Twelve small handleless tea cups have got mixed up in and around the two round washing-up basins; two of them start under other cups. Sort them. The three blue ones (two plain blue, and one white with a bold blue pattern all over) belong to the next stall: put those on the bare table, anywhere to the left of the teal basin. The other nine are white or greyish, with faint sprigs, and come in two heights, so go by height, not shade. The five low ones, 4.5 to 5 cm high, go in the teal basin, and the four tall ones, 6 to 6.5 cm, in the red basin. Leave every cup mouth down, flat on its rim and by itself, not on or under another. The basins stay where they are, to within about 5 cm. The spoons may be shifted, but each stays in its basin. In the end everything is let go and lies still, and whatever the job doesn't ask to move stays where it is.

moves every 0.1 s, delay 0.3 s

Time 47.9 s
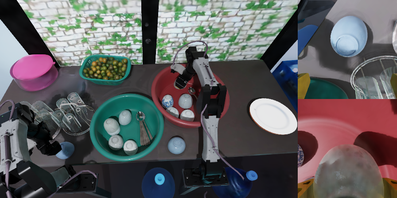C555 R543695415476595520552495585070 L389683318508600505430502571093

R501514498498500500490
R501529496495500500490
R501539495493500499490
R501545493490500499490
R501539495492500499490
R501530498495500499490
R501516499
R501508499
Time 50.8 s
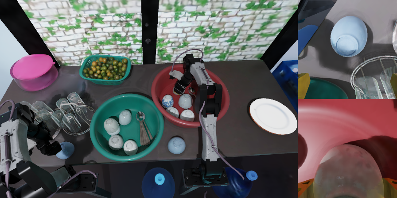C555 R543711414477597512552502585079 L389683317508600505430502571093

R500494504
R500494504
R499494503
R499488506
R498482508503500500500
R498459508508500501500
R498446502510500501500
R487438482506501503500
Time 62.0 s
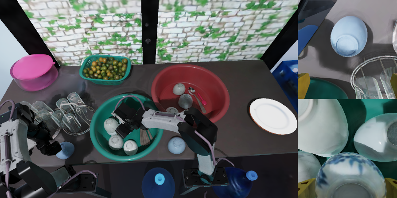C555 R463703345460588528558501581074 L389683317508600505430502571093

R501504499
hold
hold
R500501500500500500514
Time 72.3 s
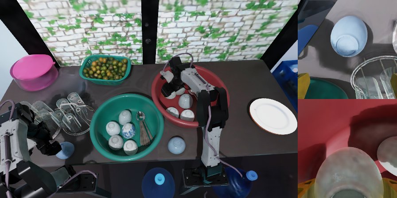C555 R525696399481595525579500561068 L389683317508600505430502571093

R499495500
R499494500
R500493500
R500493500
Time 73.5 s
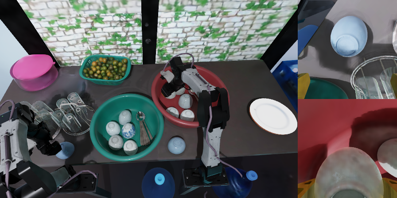C555 R525695399478594526578500562068 L389683317508600505430502571093

R501529497
R503538494
R503538493496500499490
R502531497
R501529499497500499490
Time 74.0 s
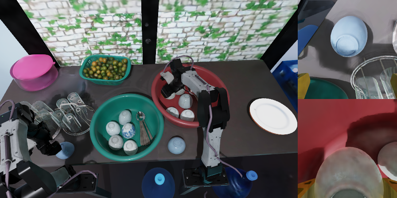C555 R525700399478593529578499562068 L389683317508600505430502571093

R500526497496500498490
R500524495495500498490
R501523495495500498490
R501523495495500498490
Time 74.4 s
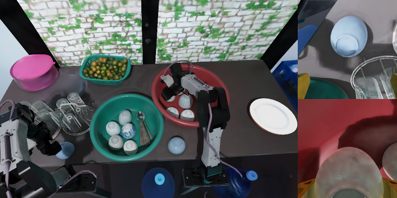C555 R525704399477592531578499562068 L389683317508600505430502571093

R501522495495500498490
R501521495495500498490
R501519496495500498490
R500513497497500499490
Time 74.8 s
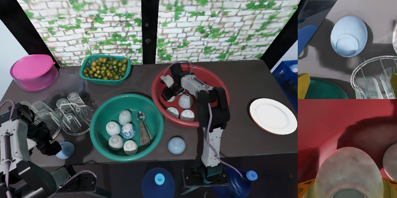C555 R525705399477592531578499562068 L389683317508600505430502571093

R500505499
hold
hold
R500501499499500500514 L500486501510500506489
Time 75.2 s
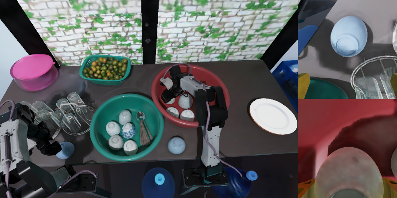C555 R526710398478594527578500562068 L389683317508600505430502571093

R500501499499500499512 L499473502521500512489
R498483505503500501510 L502461502535500519494
R497465512507500502500 L506458503543501522500
R498456512507500502500 L537473504539512510500
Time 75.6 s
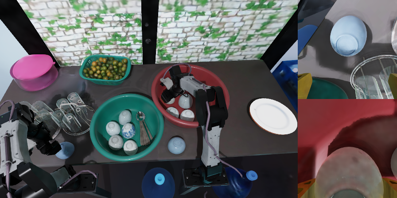C555 R526710398478594527578500562074 L389681317505599510430497571085

R497448512508500502500 L565487507532524500500
R498441508508500502500 L583499513523538494500
R499434506508500502500 L587500514518544493500
R507432496507502501500 L580503514507544500500
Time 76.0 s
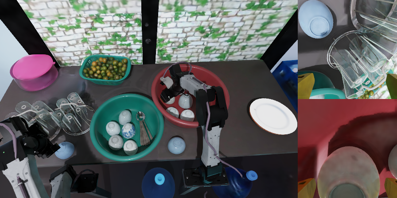C555 R526708398479594526578500562079 L392667318483585550437452561082

R515434486506503501500 L571506515500540509500
R526448470503507499514 L560508521496536522500
R535462461500511497514 L554509526496535531500
R542478452496514496508 L552499532502538535500
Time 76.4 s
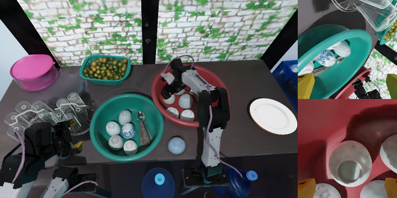C555 R527696396479595524578501562079 L427664320528570566482436575082

R542487452495516495500 L552492536508542535500
R540492457495516496500 L553496540510545534500
R537493460495515496500 L554502542510548534500
R530495468497511497500 L548518538505547533500
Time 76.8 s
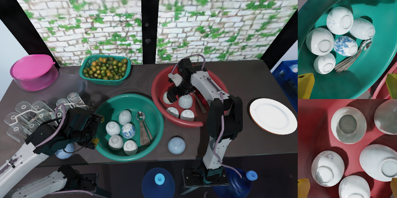C555 R537688382484596522583501555093 L447670326529585545534447578082

R524496474498508497500 L542529534501546532500
R515494485500505498500 L525533522489538531500
R509492492501504499500 L513530512479531532500
R505491496502503500500 L507514508485520520500
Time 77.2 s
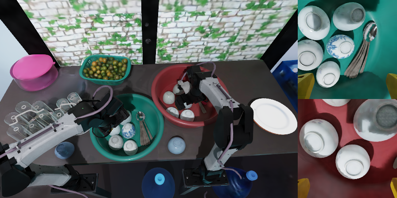C555 R547689370491598515590502544093 L464677336516593534580467550082

R504490496502503500500 L508503510496512507500
R503490496502502500500 L504494506501506500500
R503490497503502500500 L503492505502503499500
R503491498503502500500 L502494504
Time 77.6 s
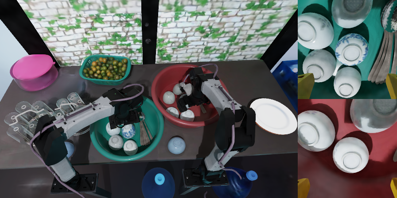C555 R549690368492599514591502542093 L467688339493599513596503528082

R502495499 L501495503
L501496503
L500497502
L500498502
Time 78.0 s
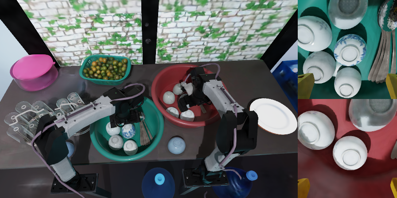C555 R550687367492598516591501541093 L468687340493599514597503524082

hold
hold
R500525498 L498523500
R501549496 L497547499
